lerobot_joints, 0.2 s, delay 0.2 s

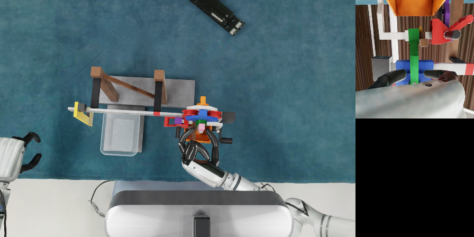R joints 23 -86 19 -109 66 -45 52, 353 -43 270, 99 -5 -10, 5 100 0, 29, tips 2 102 111, -9 126 137, -14 82 80, -29 82 69, -48 84 66. L joints -25 -64 26 -90 77 101 -6, 317 389 188, 28 -53 -80, 94 -2 34, 30, tips -4 96 113, 14 121 137, 14 82 75, 29 81 63, 47 85 58. Camera 218 13 1135, 19 0 -98, 0 -100 0
{"right_j1.pos": 23.3, "right_j2.pos": -86.2, "right_j3.pos": 19.3, "right_j4.pos": -109.5, "right_j5.pos": 65.6, "right_j6.pos": -45.2, "right_j7.pos": 52.0, "right_grip.pos": 31, "right_thumb_x.pos": 1.5, "right_thumb_y.pos": 102.5, "right_thumb_z.pos": 111.2, "right_index_x.pos": -9.5, "right_index_y.pos": 126.4, "right_index_z.pos": 137.2, "right_middle_x.pos": -13.7, "right_middle_y.pos": 82.2, "right_middle_z.pos": 80.0, "right_ring_x.pos": -29.1, "right_ring_y.pos": 81.9, "right_ring_z.pos": 68.7, "right_little_x.pos": -48.2, "right_little_y.pos": 84.3, "right_little_z.pos": 66.0, "left_j1.pos": -25.4, "left_j2.pos": -64.2, "left_j3.pos": 26.0, "left_j4.pos": -90.3, "left_j5.pos": 76.6, "left_j6.pos": 100.7, "left_j7.pos": -5.5, "left_grip.pos": 31, "left_thumb_x.pos": -4.3, "left_thumb_y.pos": 95.9, "left_thumb_z.pos": 112.7, "left_index_x.pos": 13.6, "left_index_y.pos": 120.5, "left_index_z.pos": 137.4, "left_middle_x.pos": 13.8, "left_middle_y.pos": 82.1, "left_middle_z.pos": 75.5, "left_ring_x.pos": 28.8, "left_ring_y.pos": 81.3, "left_ring_z.pos": 63.5, "left_little_x.pos": 46.8, "left_little_y.pos": 85.2, "left_little_z.pos": 58.2}

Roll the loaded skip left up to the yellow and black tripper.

{"right_j1.pos": 25.1, "right_j2.pos": -86.2, "right_j3.pos": 20.4, "right_j4.pos": -107.1, "right_j5.pos": 65.5, "right_j6.pos": -45.6, "right_j7.pos": 54.4, "right_grip.pos": 12, "right_thumb_x.pos": 2.5, "right_thumb_y.pos": 105.9, "right_thumb_z.pos": 104.7, "right_index_x.pos": -9.3, "right_index_y.pos": 118.3, "right_index_z.pos": 134.8, "right_middle_x.pos": -13.6, "right_middle_y.pos": 82.2, "right_middle_z.pos": 79.8, "right_ring_x.pos": -29.1, "right_ring_y.pos": 81.9, "right_ring_z.pos": 68.7, "right_little_x.pos": -48.2, "right_little_y.pos": 84.3, "right_little_z.pos": 66.0, "left_j1.pos": -25.4, "left_j2.pos": -64.2, "left_j3.pos": 26.0, "left_j4.pos": -90.3, "left_j5.pos": 76.6, "left_j6.pos": 100.7, "left_j7.pos": -5.5, "left_grip.pos": 38, "left_thumb_x.pos": -4.4, "left_thumb_y.pos": 96.3, "left_thumb_z.pos": 112.1, "left_index_x.pos": 13.6, "left_index_y.pos": 119.8, "left_index_z.pos": 137.2, "left_middle_x.pos": 13.8, "left_middle_y.pos": 82.1, "left_middle_z.pos": 75.5, "left_ring_x.pos": 28.8, "left_ring_y.pos": 81.3, "left_ring_z.pos": 63.5, "left_little_x.pos": 46.8, "left_little_y.pos": 85.2, "left_little_z.pos": 58.2}
